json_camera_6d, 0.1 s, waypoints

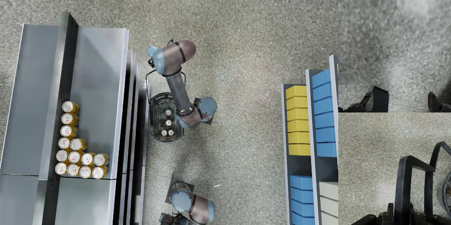R -51 -427 1820, 19 -6 98, 9 100 4, 26. L 38 929 2093, -10 -26 96, -97 22 -4, 88. Camera 1300, 0 -16 -99
{"right": {"position": [-0.051, -0.427, 1.820], "rotation": [0.978, -0.080, -0.194, 0.090, 0.995, 0.042], "gripper": 0.026}, "left": {"position": [0.038, 0.929, 2.093], "rotation": [0.205, 0.938, 0.278, -0.974, 0.224, -0.039], "gripper": 0.088}}

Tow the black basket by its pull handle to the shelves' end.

{"right": {"position": [-0.040, -0.548, 1.839], "rotation": [0.979, -0.049, -0.199, 0.058, 0.997, 0.043], "gripper": 0.000}, "left": {"position": [0.038, 0.929, 2.093], "rotation": [0.202, 0.938, 0.280, -0.975, 0.220, -0.033], "gripper": 0.088}}
